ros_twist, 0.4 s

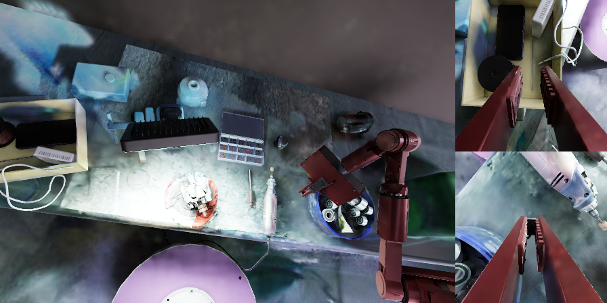R 342 -454 95, -18 25 -95, 92 38 -7, 7. L 616 390 246, 0 -47 -88, -100 -1 0, 17. Base. Head -20 72. Camera 327 -21 744, 28 -30 -91, -26 -94 22

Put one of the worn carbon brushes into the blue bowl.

right_twist: {linear: {x: 0.016, y: -0.298, z: 0.083}, angular: {x: -0.10, y: -0.27, z: 0.04}}
right_gripper: {position: 0.003}
left_twist: {linear: {x: 0.000, y: 0.000, z: 0.000}, angular: {x: 0.00, y: 0.00, z: 0.00}}
left_gripper: {position: 0.016}
cmd_vel: {linear: {x: 0.000, y: 0.000}, angular: {z: -0.005}}
head: {pan: 0.00, tilt: 0.00}
